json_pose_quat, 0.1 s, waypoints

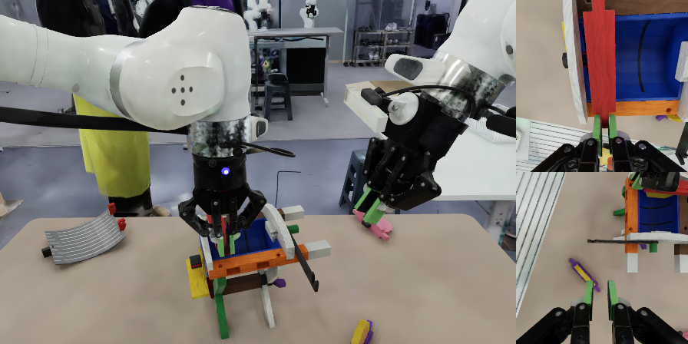R 377 -167 281, -3 47 -88, 95 30 12, 20. L 399 43 200, -1 0 -100, 30 -95 -1, 10. Camera -90 -28 567, 90 3 -44, 3 -100 -2
{"right": {"position": [0.377, -0.167, 0.281], "rotation": [0.153, -0.563, -0.791, -0.185], "gripper": 0.020}, "left": {"position": [0.399, 0.043, 0.200], "rotation": [0.002, -0.989, -0.150, 0.002], "gripper": 0.010}}

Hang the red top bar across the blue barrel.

{"right": {"rotation": [0.153, -0.565, -0.790, -0.185]}, "left": {"position": [0.396, 0.045, 0.188], "rotation": [0.003, -0.989, -0.150, 0.000], "gripper": 0.000}}
